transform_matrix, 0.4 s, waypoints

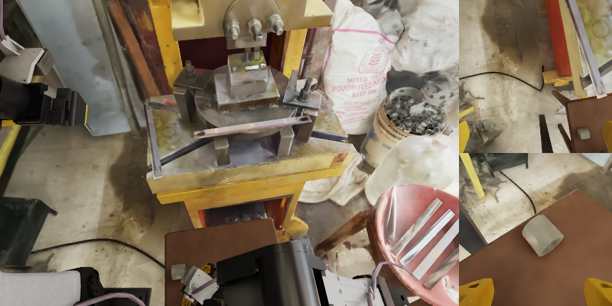R 57 82 621, 44 69 -57, 86 -50 6, 63. L 278 317 999, 44 -2 -90, -2 -100 2, 94. Camera -59 -19 1347, 58 2 -81, 0 -100 -2
right matrix: 0.245 0.863 0.442 0.057 0.514 -0.502 0.695 0.082 0.822 0.057 -0.567 0.621; gripper: 0.063
left matrix: 0.896 -0.023 0.444 0.278 -0.014 -1.000 -0.024 0.317 0.445 0.016 -0.896 0.999; gripper: 0.094

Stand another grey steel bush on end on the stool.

right matrix: 0.009 0.998 0.067 0.085 0.586 -0.059 0.808 0.094 0.810 0.032 -0.585 0.632; gripper: 0.064
left matrix: 0.895 -0.023 0.445 0.279 -0.014 -1.000 -0.024 0.317 0.446 0.015 -0.895 0.999
